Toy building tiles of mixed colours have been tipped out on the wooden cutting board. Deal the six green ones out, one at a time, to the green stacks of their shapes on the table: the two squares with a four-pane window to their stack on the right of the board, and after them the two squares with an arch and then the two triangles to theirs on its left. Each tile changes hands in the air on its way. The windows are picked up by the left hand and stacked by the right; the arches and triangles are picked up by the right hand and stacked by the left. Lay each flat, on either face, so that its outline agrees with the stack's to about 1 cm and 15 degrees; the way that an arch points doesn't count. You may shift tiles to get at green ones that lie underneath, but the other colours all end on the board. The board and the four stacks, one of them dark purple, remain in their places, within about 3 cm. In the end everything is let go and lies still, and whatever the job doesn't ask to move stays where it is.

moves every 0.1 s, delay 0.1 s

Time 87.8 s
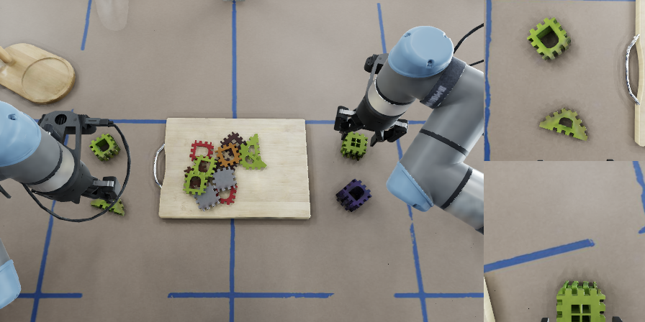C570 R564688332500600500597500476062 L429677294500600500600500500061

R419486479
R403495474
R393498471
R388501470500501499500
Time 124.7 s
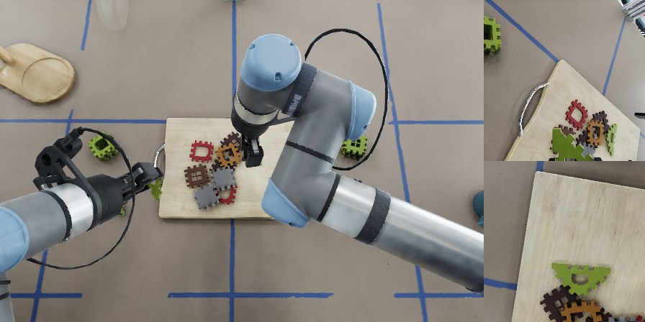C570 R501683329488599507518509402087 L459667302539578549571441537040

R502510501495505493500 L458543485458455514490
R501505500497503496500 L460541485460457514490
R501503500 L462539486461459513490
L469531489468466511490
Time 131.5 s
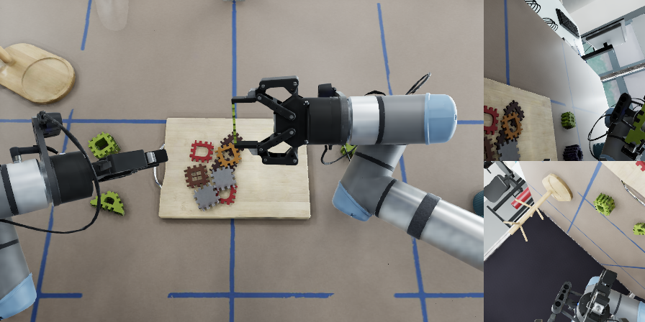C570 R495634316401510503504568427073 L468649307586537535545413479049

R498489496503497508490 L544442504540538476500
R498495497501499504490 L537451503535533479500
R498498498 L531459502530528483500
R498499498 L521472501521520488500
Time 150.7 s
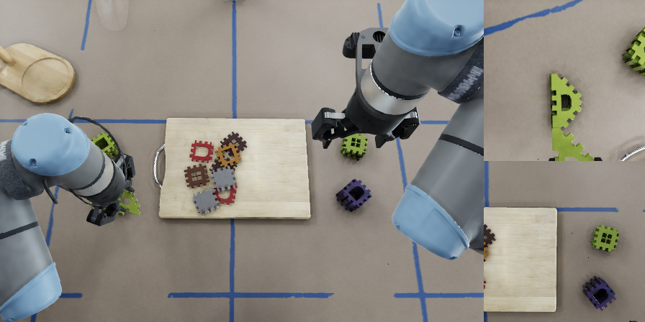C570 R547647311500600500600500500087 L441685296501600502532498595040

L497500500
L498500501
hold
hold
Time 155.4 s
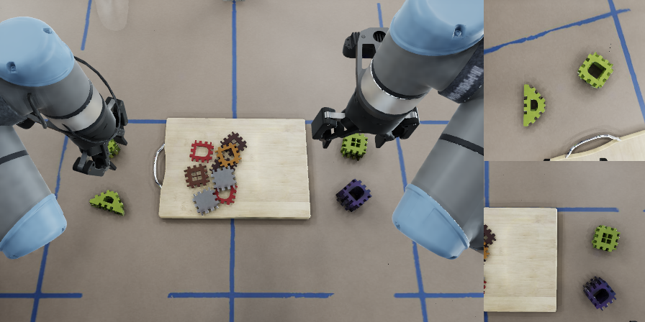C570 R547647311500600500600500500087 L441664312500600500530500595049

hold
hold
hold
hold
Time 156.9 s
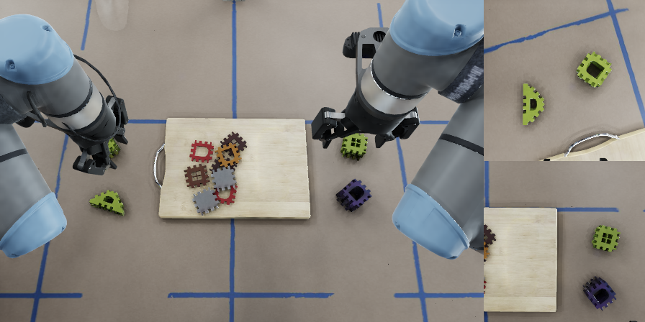C570 R547647311500600500600500500087 L442663312500600500530500595049

done
